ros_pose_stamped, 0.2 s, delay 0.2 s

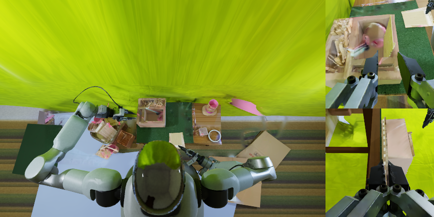R 243 -117 2, 53 85 0, 0 0 100, 4. L 407 183 190, 7 -82 -57, -99 1 -14, 24. Camera 47 -11 1243, 37 1 -93, 1 -100 -1
right_pose: {position: {x: 0.2434, y: -0.1165, z: 0.0023}, orientation: {x: 0.196, y: 0.680, z: 0.678, w: 0.196}}
right_gripper: {position: 0.0038}
left_pose: {position: {x: 0.4071, y: 0.1831, z: 0.1901}, orientation: {x: 0.599, y: -0.653, z: 0.368, w: 0.281}}
left_gripper: {position: 0.0243}

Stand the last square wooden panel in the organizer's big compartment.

right_pose: {position: {x: 0.2451, y: -0.1141, z: 0.0572}, orientation: {x: 0.204, y: 0.682, z: 0.677, w: 0.189}}
right_gripper: {position: 0.0000}
left_pose: {position: {x: 0.4071, y: 0.1832, z: 0.1901}, orientation: {x: 0.599, y: -0.653, z: 0.368, w: 0.282}}
left_gripper: {position: 0.0250}
